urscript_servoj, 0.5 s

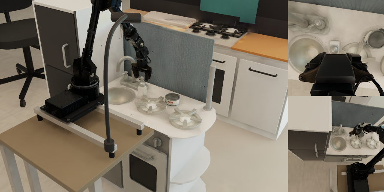R joints -5 20 33 6 28 -17, 308 -23 113, 16 2 -99, 12 -99 0, 48. Camera -673 -779 732, 69 52 -50, 60 -80 0
servoj([-0.0804, 0.3575, 0.5714, 0.1064, 0.4891, -0.3039])
rq_move(36)

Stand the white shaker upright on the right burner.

servoj([-0.0488, 0.3875, 0.5698, 0.1121, 0.4447, -0.2969])
rq_move(35)
